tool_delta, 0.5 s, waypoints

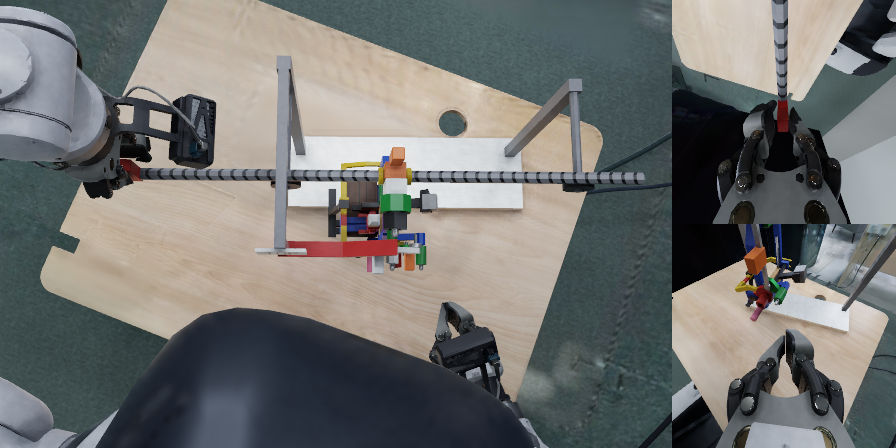R 151 921 29, -31 32 90, 95 0 33, 0. L -239 720 178, 0 100 0, -1 0 -100, 15. Camera 1092, 0 99 16, 100 0 0

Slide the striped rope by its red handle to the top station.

R500500500500500500500 L468500500500500500485
